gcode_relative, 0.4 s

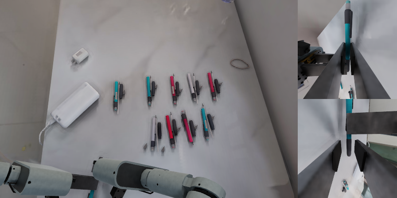R 445 43 43, 13 69 -72, 14 70 70, 28. L 408 68 40, -14 -69 -71, 13 70 -71, 9. Camera 439 -73 580, 35 -2 -94, -2 -100 2

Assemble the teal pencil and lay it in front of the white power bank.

T1 G91 G1 X37.0 Y-62.2 Z12.4 A-25.9 B4.5 C1.9 S27.5
T2 G91 G1 X0.0 Y0.0 Z0.0 A0.0 B0.0 C0.0 S0.0
